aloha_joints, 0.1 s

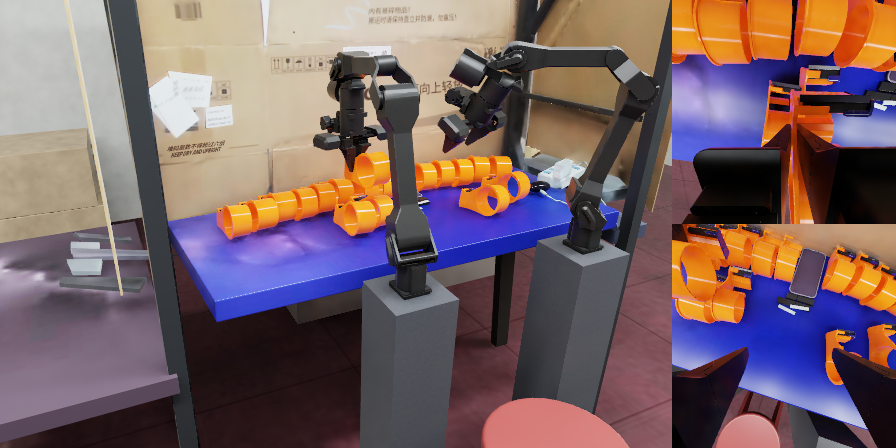R joints 54 75 74 -63 19 32, 221 -21 209, 51 14 -85, 30 -95 2, 80. L joints -6 108 101 -85 0 -16, 341 195 148, -3 0 -100, 17 -98 -1, 2. Camera -813 751 573, 83 -37 -41, -41 -91 -1
[-0.099, 1.886, 1.766, -1.485, 0.000, -0.276, 0.03, 0.950, 1.311, 1.293, -1.102, 0.339, 0.560, 0.93]

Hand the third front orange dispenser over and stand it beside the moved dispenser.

[-0.280, 1.930, 1.820, -1.495, 0.008, -0.507, 0.00, 0.950, 1.311, 1.293, -1.102, 0.339, 0.560, 0.93]
